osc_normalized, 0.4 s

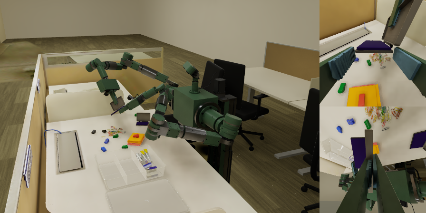R 525 -195 210, -25 55 -80, -74 -64 -21, 3. L 498 -114 188, 63 -54 -56, -65 -76 0, 73. Base. Head -18 46. Camera 904 1461 791, -35 -87 -34, -93 38 0

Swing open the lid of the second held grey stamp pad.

[0.000, 0.000, 0.000, 0.000, 0.000, 0.000, 1.00, -0.039, 0.012, 0.037, -0.010, 0.003, -0.004, -0.68, 0.000, 0.000, 0.000, 0.000, 0.000]
